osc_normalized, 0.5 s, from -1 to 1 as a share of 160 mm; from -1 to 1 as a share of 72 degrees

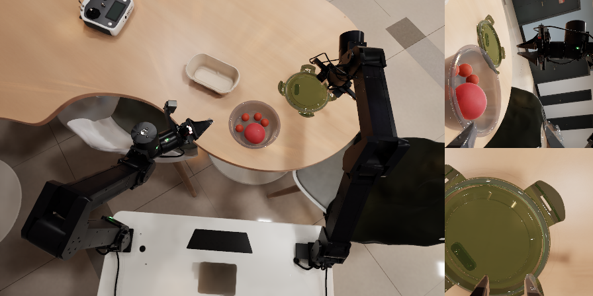R 520 -308 100, 24 0 -97, -64 -76 -15, 26. L 330 64 160, 55 -82 -16, -17 -30 94, 49. Camera 23 9 915, 30 1 -95, 7 -100 2

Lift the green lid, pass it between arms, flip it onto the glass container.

[-0.009, -0.008, 0.006, 0.000, -0.002, 0.000, 0.44, -0.016, 0.039, 0.027, -0.061, -0.015, -0.006, -0.14]
